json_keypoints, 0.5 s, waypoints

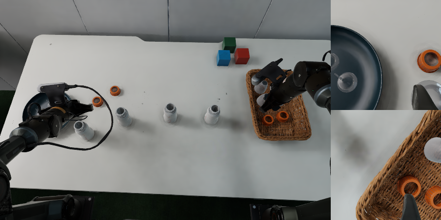R 357 -319 166, 18 1 -98, 63 -77 11, 40. L 331 347 139, 64 7 -76, 13 -99 1, 21. Camera -4 1 858, 41 4 -91, 4 -100 -2
{"right": {"points": [334.9, -319.7, 284.0, 338.2, -295.9, 162.7, 375.8, -341.9, 169.5]}, "left": {"points": [254.2, 337.9, 230.4, 333.7, 326.3, 138.8, 328.4, 367.3, 138.4]}}

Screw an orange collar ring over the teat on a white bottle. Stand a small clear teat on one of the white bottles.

{"right": {"points": [344.4, -356.6, 202.8, 336.2, -311.8, 83.1, 352.5, -399.8, 82.5]}, "left": {"points": [282.5, 197.2, 257.0, 341.7, 152.5, 160.9, 355.5, 186.7, 160.6]}}
